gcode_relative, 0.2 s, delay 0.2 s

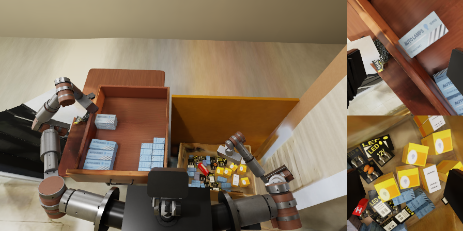R 368 -388 -191, 8 -25 -97, -51 -84 17, 72. L 479 423 226, 30 -1 -95, -62 -76 -18, 72. Camera -147 -5 1121, 54 0 -84, 2 -100 2

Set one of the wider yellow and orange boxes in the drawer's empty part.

T1 G91 G1 X-4.1 Y7.4 Z-12.2 A-1.6 B-0.8 C-8.3 S71.9
T2 G91 G1 X0.0 Y0.0 Z0.0 A0.0 B0.0 C0.0 S71.2
